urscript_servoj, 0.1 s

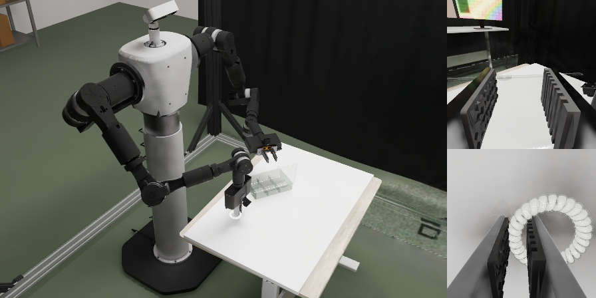R joints -46 87 39 -76 35 102 48, 475 -106 31, 0 0 -100, 1 -100 0, 11. L joints -92 -66 152 -110 69 23 -83, 507 102 186, 75 -66 -6, -66 -75 1, 31. Camera 1209 -1303 1300, -46 68 -56, 83 56 0
servoj([-0.8094, 1.5157, 0.6866, -1.3270, 0.6084, 1.7867, 0.8444]) # right
rq_move(219) # right
servoj([-1.6030, -1.1439, 2.6549, -1.9284, 1.2043, 0.4071, -1.4495]) # left
rq_move(157) # left

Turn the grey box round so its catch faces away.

servoj([-0.7900, 1.4599, 0.7141, -1.3760, 0.6499, 1.8134, 0.8299]) # right
rq_move(240) # right
servoj([-1.6054, -1.1407, 2.6617, -1.9287, 1.1948, 0.4138, -1.4471]) # left
rq_move(161) # left
